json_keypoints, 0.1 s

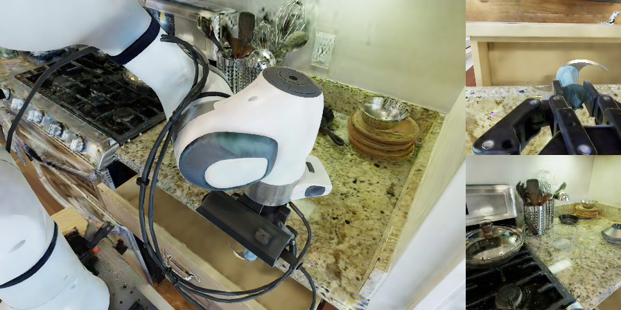R 290 -224 78, -2 8 -100, -5 100 8, 28. Camera 30 -389 560, 58 49 -65, 65 -76 0
{"arm": {"points": [291.8, -233.1, 197.5, 290.8, -247.3, 76.0, 288.3, -199.8, 79.9]}}

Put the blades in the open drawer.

{"arm": {"points": [298.9, -241.9, 182.7, 294.7, -243.7, 62.4, 293.7, -223.8, 63.8]}}
